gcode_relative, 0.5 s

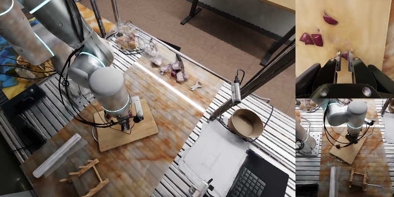R 420 5 52, 0 0 -100, 82 -58 0, 14. Camera 658 -83 790, -31 34 -89, 75 67 0

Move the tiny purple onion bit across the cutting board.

G91 G1 X3.3 Y-79.4 Z-6.0 A0.0 B0.0 C0.2 S3.6
